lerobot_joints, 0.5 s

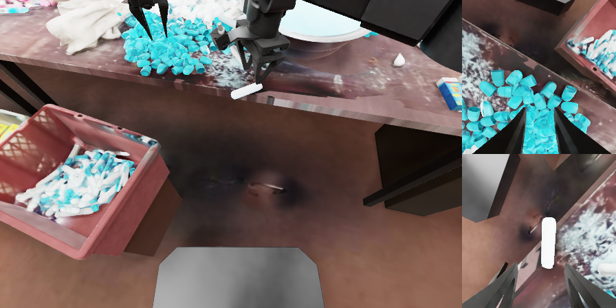R joints -82 12 86 -56 -75 73 75, 614 -25 70, -6 11 -99, 89 46 -1, 52. L joints 97 -17 -117 49 -54 -43 82, 703 197 107, -17 -6 -98, -30 95 0, 31. Torso joints 140. Base. Camera 220 24 384, 49 0 -87, 0 -100 0
{"right_j1.pos": -81.7, "right_j2.pos": 11.9, "right_j3.pos": 85.8, "right_j4.pos": -56.0, "right_j5.pos": -74.6, "right_j6.pos": 73.4, "right_j7.pos": 74.9, "right_grip.pos": 52, "left_j1.pos": 97.4, "left_j2.pos": -17.1, "left_j3.pos": -117.2, "left_j4.pos": 48.6, "left_j5.pos": -54.4, "left_j6.pos": -43.3, "left_j7.pos": 81.8, "left_grip.pos": 31, "t1.pos": 140.0, "forward.pos": 0.0, "left.pos": 0.0, "turn_left.pos": 0.0}

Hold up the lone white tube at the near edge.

{"right_j1.pos": -81.1, "right_j2.pos": 11.2, "right_j3.pos": 86.9, "right_j4.pos": -52.3, "right_j5.pos": -66.8, "right_j6.pos": 75.6, "right_j7.pos": 66.6, "right_grip.pos": 52, "left_j1.pos": 97.4, "left_j2.pos": -17.1, "left_j3.pos": -117.2, "left_j4.pos": 48.6, "left_j5.pos": -54.4, "left_j6.pos": -43.3, "left_j7.pos": 81.8, "left_grip.pos": 31, "t1.pos": 140.0, "forward.pos": 0.0, "left.pos": 0.0, "turn_left.pos": 0.0}
